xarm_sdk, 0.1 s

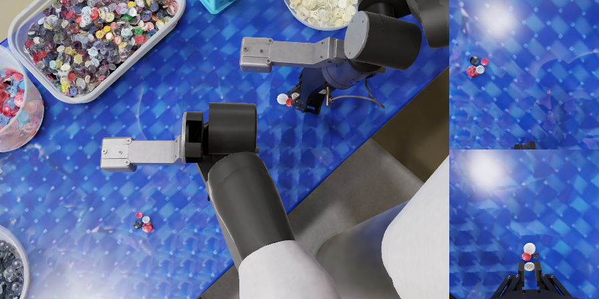R 259 -108 32, 22 15 -97, 58 -82 0, 14. L 261 82 36, -1 1 -100, 67 -74 -1, 14. Camera 140 196 953, 15 -17 -97, -73 -68 0
right.set_servo_cartesian([259.3, -108.3, 32.1, 179.9, -15.2, 35.2])
right.set_gripper_position(165)
left.set_servo_cartesian([261.3, 81.6, 36.4, -179.2, -0.1, 42.1])
left.set_gripper_position(168)

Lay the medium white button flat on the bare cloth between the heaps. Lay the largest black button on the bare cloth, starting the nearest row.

right.set_servo_cartesian([259.4, -108.1, 32.1, 179.9, -15.2, 35.2])
right.set_gripper_position(66)
left.set_servo_cartesian([244.3, 31.1, 33.0, -179.3, 0.0, 34.6])
left.set_gripper_position(79)
